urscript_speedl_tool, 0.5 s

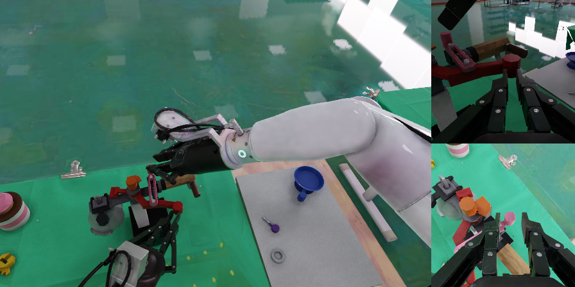R -101 500 364, -68 66 32, 37 -7 93, 28. L -52 562 262, 37 12 92, 93 0 -38, 12. Camera 763, 6 75 65, 100 -7 0

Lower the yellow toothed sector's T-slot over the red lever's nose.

speedl(in_tool([0.000, 0.000, 0.000, 0.00, 0.00, 0.00]), a=5) # right
rq_move(182) # right
speedl(in_tool([-0.005, 0.001, -0.026, 0.00, 0.00, 0.00]), a=5) # left
rq_move(227) # left
